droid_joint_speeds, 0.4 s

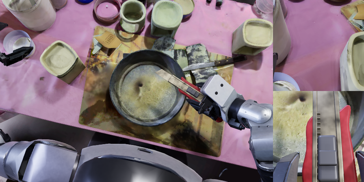R joints -12 -51 -4 -46 27 66 54, 208 -101 135, 26 66 -70, 92 -39 -2, 41. L joints 3 60 50 -1 -13 45 -82, 232 338 180, 68 -41 -61, -49 -87 4, 81. Camera 82 14 729, 16 4 -99, 23 -97 0

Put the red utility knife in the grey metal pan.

[-0.34, 0.06, 0.37, 0.06, 0.06, 0.23, -0.28, 0.82, 0.00, 0.00, 0.00, 0.00, 0.00, 0.00, 0.00, 0.00]
